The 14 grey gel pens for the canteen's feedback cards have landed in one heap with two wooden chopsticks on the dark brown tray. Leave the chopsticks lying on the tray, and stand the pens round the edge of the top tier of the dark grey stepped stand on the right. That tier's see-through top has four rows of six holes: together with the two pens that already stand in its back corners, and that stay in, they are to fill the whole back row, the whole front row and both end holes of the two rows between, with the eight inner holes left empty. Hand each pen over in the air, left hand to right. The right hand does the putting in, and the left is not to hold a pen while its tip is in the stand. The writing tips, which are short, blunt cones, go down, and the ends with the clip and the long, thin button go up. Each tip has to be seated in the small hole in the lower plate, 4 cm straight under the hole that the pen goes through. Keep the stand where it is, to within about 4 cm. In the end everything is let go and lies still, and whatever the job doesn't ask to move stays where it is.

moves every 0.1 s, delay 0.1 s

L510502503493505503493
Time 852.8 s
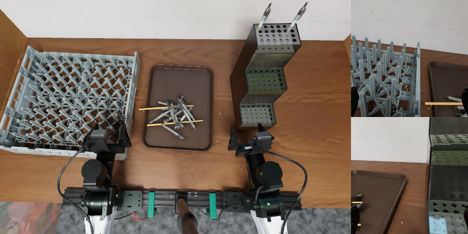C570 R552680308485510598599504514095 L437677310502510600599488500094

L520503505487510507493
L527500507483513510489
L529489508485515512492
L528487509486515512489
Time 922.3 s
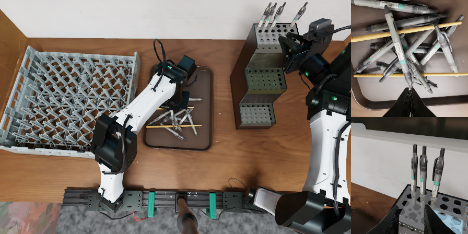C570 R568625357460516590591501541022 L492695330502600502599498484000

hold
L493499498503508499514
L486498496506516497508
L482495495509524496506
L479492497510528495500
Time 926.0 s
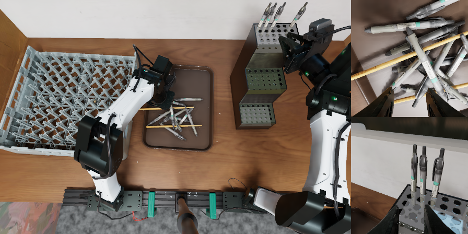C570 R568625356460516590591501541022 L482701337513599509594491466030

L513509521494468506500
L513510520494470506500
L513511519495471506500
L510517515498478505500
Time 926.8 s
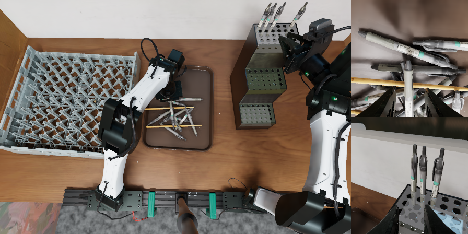C570 R568625356460516590591501541022 L488709345506600501599494510026

L501506501500498504500
L501506501500499504500
L501506501501499504500
L501504502501499504500
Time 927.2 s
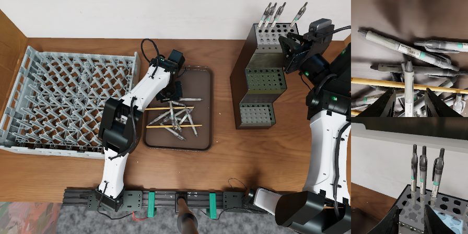C570 R568625356460516590591501541022 L488710345505600500599495511026

L501500502
L501499503
L500498502
L500498501
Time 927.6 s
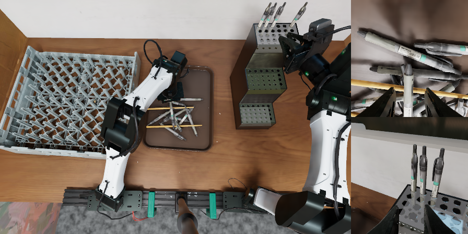C570 R568625356460516590591501541022 L488711345502600501599498512026

hold
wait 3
L499502503
L498504506499501500500
L498504504
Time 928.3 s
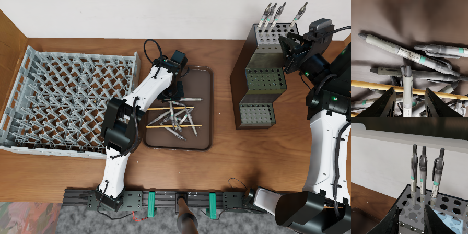C570 R568625356460516590591501541022 L488710346502600502599498512026

L497503502
L496501500
L496500500
L496501500
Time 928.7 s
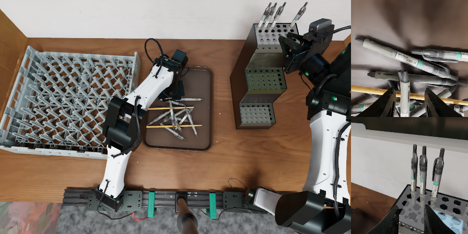C570 R568625356460516590591501541022 L489711347502600502599498512026

L496501499
L497501499
L498501499
L498501499
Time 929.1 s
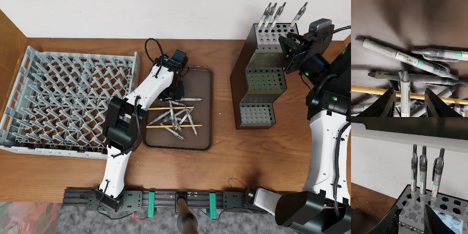C570 R568625356460516590591501541022 L489711347502600502599498511026

hold
hold
hold
hold
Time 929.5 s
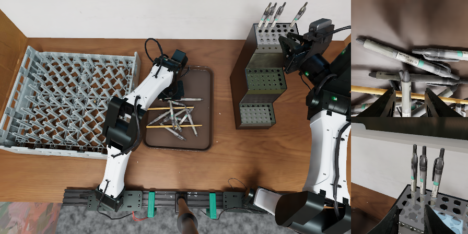C570 R568625356460516590591501541022 L488711347502600502599498510026

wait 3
L500505498499500501500
L500508497498501501500
L500512496497501501500
L500514496496501502500
L500514496496500502500
L500512497497500501500
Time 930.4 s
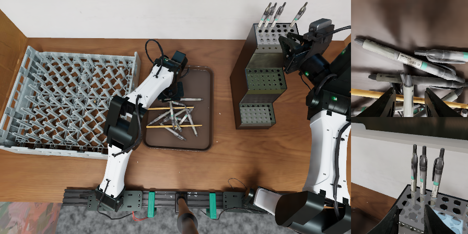C570 R568625356460516590591501541022 L488714346501600499599500510026

L501507499
L501505499499500501500
L501505498
L501504499
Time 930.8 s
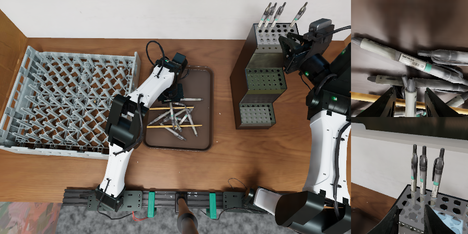C570 R568625356460516590591501541022 L488716346499600497599501510026

L502502499
L502502500
L502502500
L502502500
L502501500
L502499500
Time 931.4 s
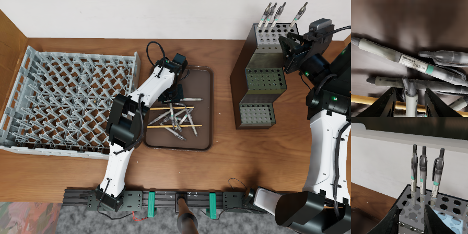C570 R568625356460516590591501541022 L487717346499600496599501510026

L502499500
hold
L501499501501500499474
L500499501501500499474
L500499501500500500491
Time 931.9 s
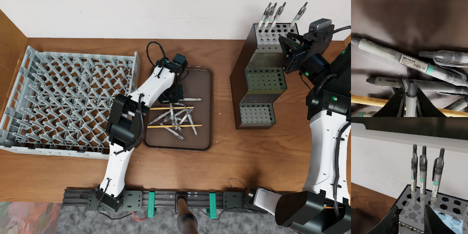C570 R568625356460516590591501541022 L487717346499600496599501510010

L500499499500500500491
L501499501501500500491
R486509492504499492500
R473519484509498484500
R464530477512498477500 L501487502503500498491
R461537478512499474500 L502475504506500497491
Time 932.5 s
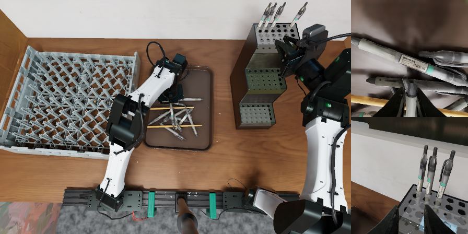C570 R563626352459513590590490542022 L487717346499600496599501510010

R464541480512501473500 L503461505508500496491
R466542482512502472500 L503449507510500495491
R468542482512503471500 L505439506510504495491
R468542481513504471500 L508436504509509496491
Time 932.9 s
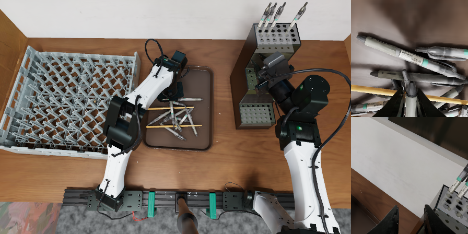C570 R548635344457510590582461543022 L488711346501600500599499510010

R469542481513504471505 L512443502509517496491
R470543481513505471505 L515451499510524496491
R471543482512505470500 L517457494509529497491
R471544481512506470500 L518458492509531497491
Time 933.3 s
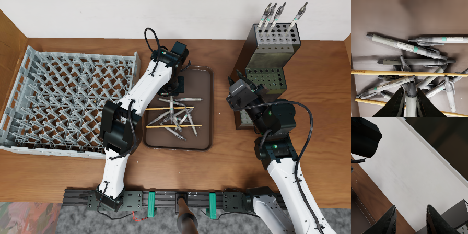C570 R534644336457505590566433535026 L490698346503600504600497497010

R472543481513506470500 L518457493509532497491
R473543481513506470500 L518456493509532497491
R474544481513507469500 L518456492510532496491
R473546481512507468500 L519457491510532496491
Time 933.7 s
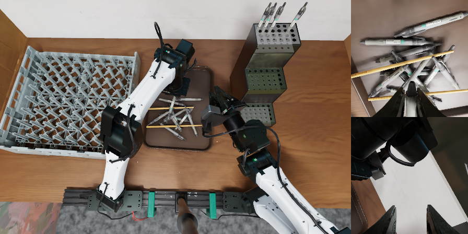C570 R520652328456500590545413522026 L494691343505600506595497468010

R473550481511507467505 L518457490509532496491
R474550481511507467505 L518456491509533496491
R474550480512507467500 L518457490509533496491
R474550479512507466500 L518457490509533496491
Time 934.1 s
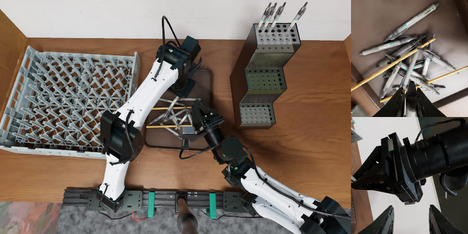C570 R506661320454495589521402505031 L498682341509599508581498442010

R475549484511507467500 L514467492507524496491
R478545489510507468500 L510476496506516496491
R482535507506507475500 L505485496504509497491
R484521523504506483500 L504486497503506497491
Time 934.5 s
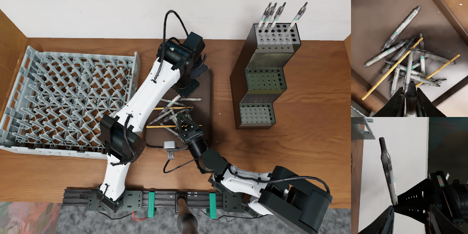C570 R495673316455497589492401492031 L501677339512599510568499426010

R489505521503504492500 L503486496503504498491
R496501512502502497500 L503486496503503497491
R500504503 L504486497503502497491
R500506502 L502488496502502498491
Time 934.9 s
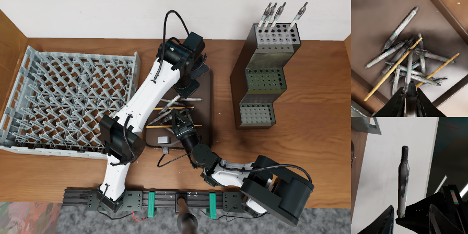C570 R492675320457498590483402490031 L501675339513599511565500424010

R499506501 L502493498
R499506501 L501497500
R499504501
R500502501
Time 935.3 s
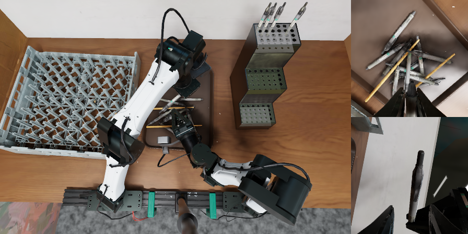C570 R492676321458499591482402490031 L502673338515598512564500423010

hold
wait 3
L505505498
L509509495500502500491
L513510490499504501491
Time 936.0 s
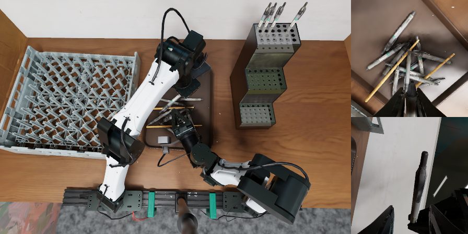C570 R492676321458499591482402490031 L503673338515598513563500423010

L514511487498504501491
L515510486498504501491
L515509485498505501491
L515508485499505501491
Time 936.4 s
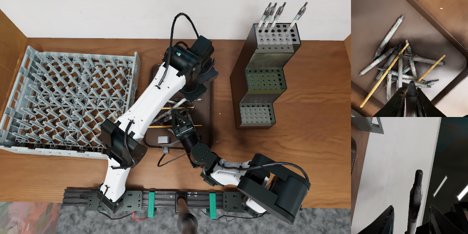C570 R492676321458499591482402490031 L508673334516598512559500419010

L515508485499505501491
L509508490499503501491
L503507495
L498507498
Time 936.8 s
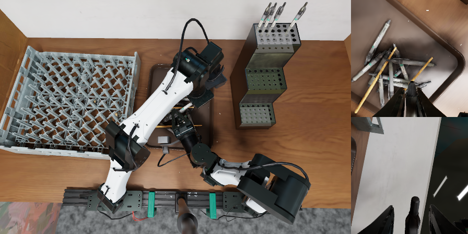C570 R492676321458499591482402490031 L513674330517598511554500416010

L497507499
L497507499
L498507499
L498505499
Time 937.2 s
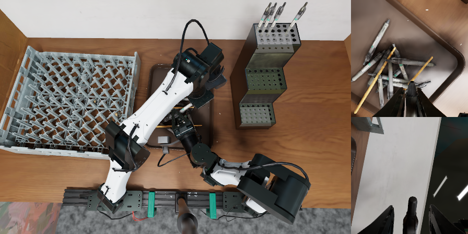C570 R492676321458499591482402490031 L513674330517598511554500416010

L498503500
hold
hold
hold
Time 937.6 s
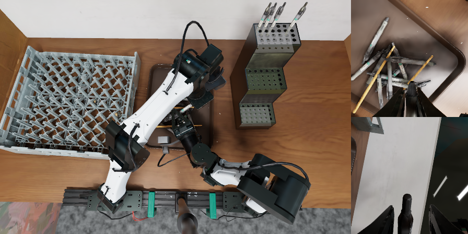C570 R492676321458499591482402490031 L513675329516598510554500416010

hold
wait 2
R500500500500500500470
R500500500500500500470
R500498499501500500490
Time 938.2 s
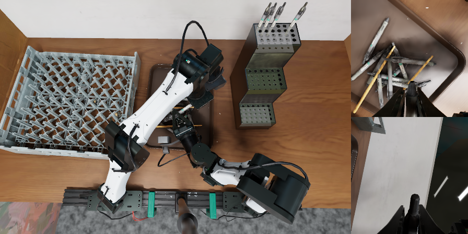C570 R492677321458499591482402491011 L513675330517598511554500416010

R499498498501500499492 L500505500
R499498498501500499492 L500504500
R499498499501500499492 L500504500
R500498499 L500504500498500501515
R500498499 L500504500499500501515
R500498499 L501504500499500501512
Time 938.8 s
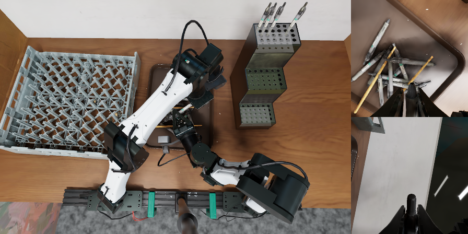C570 R492677321458499591481402490010 L513674330517598511554500416018

L500504500
R500498500 L500504501
L501503501
R500498500 L498484499500500500506
